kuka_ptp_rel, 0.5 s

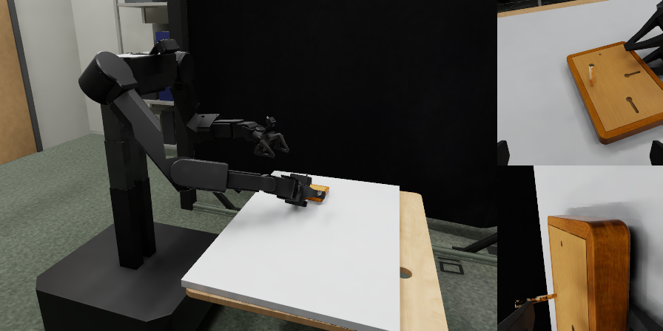R joints -42 0 39 -44 -95 -5 47, 570 78 35, 27 87 -42, -7 -41 -91, 56. L joints -4 -34 -8 110 34 -4 -31, 424 240 115, 86 -35 -38, -38 -93 1, 89. Camera 784 -1146 581, -31 89 -34, 94 33 0

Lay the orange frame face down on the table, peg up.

R: PTP_REL {A1 0.34, A2 4.14, A3 0.80, A4 -6.81, A5 0.94, A6 -5.92, A7 1.44}
R: GRIP(56.3)
L: GRIP(90.4)
